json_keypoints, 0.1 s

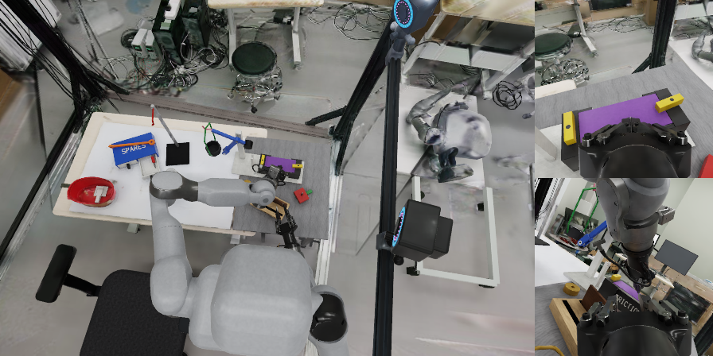R 369 -74 153, 94 33 -10, 34 -80 49, 32. L 585 -62 110, 71 -23 -67, -32 -95 -2, 0. Camera 62 -32 1294, 36 2 -93, 10 -99 1
{"right": {"points": [257.0, -113.7, 164.8, 360.6, -52.8, 140.0, 378.2, -94.4, 165.7]}, "left": {"points": [499.7, -34.4, 189.8, 581.5, -71.2, 109.5, 587.9, -52.3, 109.8]}}

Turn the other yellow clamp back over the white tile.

{"right": {"points": [257.0, -113.6, 165.0, 360.7, -52.8, 140.1, 378.2, -94.3, 165.7]}, "left": {"points": [494.0, -7.8, 185.5, 581.0, -34.8, 106.8, 584.9, -15.1, 106.9]}}
